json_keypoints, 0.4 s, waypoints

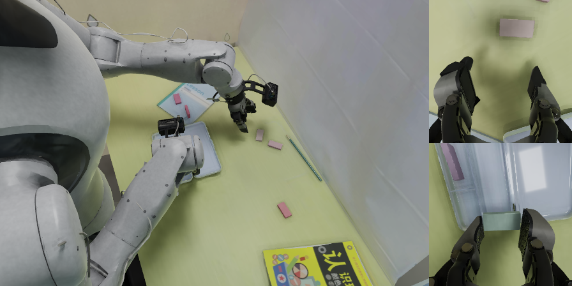R 259 47 57, 13 41 -90, 97 -22 4, 42. L 496 134 47, 32 -15 -93, -52 -85 -4, 60. Camera 149 -425 859, 23 53 -82, 92 -39 0
{"right": {"points": [243.4, -2.1, 165.1, 228.9, 53.7, 55.3, 289.7, 39.8, 58.0]}, "left": {"points": [457.3, 152.9, 159.4, 475.3, 100.2, 45.8, 516.9, 168.5, 48.9]}}

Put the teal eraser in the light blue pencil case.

{"right": {"points": [245.7, 15.1, 155.3, 231.8, 67.6, 45.6, 279.8, 62.0, 47.4]}, "left": {"points": [476.0, 130.2, 159.8, 491.9, 77.2, 45.9, 535.7, 145.0, 49.1]}}
